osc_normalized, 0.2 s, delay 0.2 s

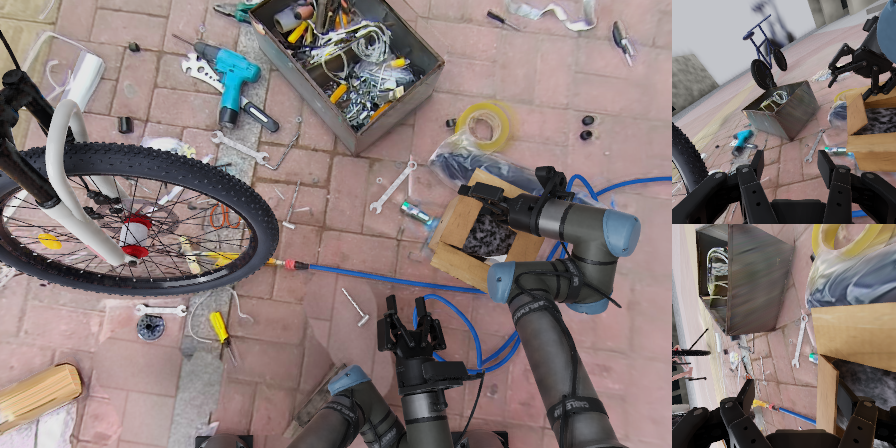R 604 -256 191, 35 65 -68, -32 -60 -73, 87. L 393 -102 269, 95 7 -30, -8 -88 -47, 65. Camera 424 33 1199, 13 0 -99, -2 -100 0

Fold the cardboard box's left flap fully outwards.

[0.032, 0.054, 0.035, 0.000, 0.000, 0.000, -1.00, 0.000, 0.000, 0.000, 0.000, 0.000, 0.000, -0.48]
